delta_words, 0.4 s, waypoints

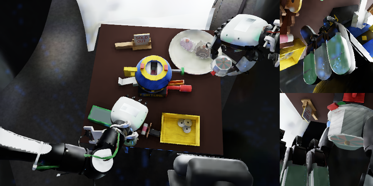R 233 575 307, -55 70 -45, 62 -1 -78, 44, tips 45 106 70, 47 37 75, 21 76 6, 35 74 -10, 48 73 -25. L -17 728 158, 46 88 -14, 28 0 96, 49, tips 30 -108 75, 31 -32 78, 20 -73 13, 36 -71 1, 49 -73 -16. Camera 767, 0 94 35, 100 0 0

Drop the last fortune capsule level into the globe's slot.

R right 0 close 21t500500500i500500500 L right 29 down 11 near 3 tipright 1 close 29t501508499i500493498
